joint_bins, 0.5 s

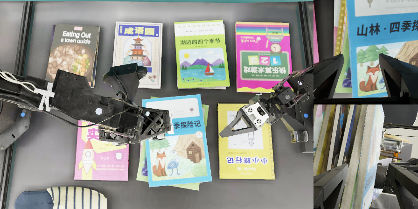R joints -22 5 72 -61 -69 -80, -58 -158 113, -56 79 -25, -16 19 97, 47. L joints -10 9 10 5 59 -110, -65 37 150, 3 -21 -98, 12 -97 21, 41. Camera -169 0 809, 25 2 -97, 2 -100 -2

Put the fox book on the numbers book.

135 138 124 136 123 122 203 127 132 131 123 125 130 149
